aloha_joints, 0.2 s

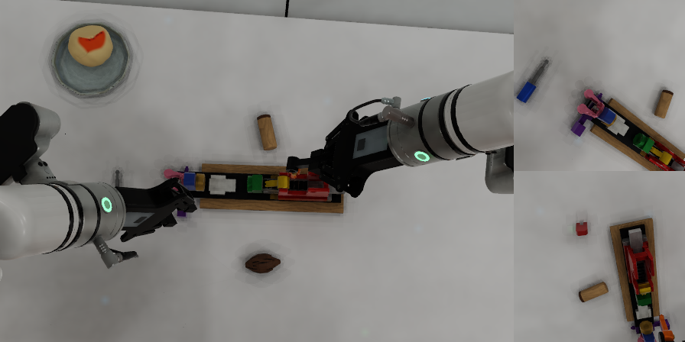R joints 68 66 27 88 117 -44 -41, 325 -43 186, -1 52 -86, -99 13 8, 8. L joints -26 -81 -63 -125 -59 77 79, 266 116 161, 14 -38 -91, 53 -75 39, 23. Camera 159 19 910, 21 1 -98, 5 -100 0
[-0.453, -1.407, -1.108, -2.180, -1.023, 1.350, 1.380, 0.38, 1.184, 1.152, 0.464, 1.537, 2.043, -0.776, -0.721, 0.13]

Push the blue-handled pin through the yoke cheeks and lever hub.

[-0.459, -1.365, -1.048, -2.166, -1.020, 1.279, 1.606, 0.39, 1.102, 1.241, 0.469, 1.454, 2.009, -0.757, -0.918, 0.00]
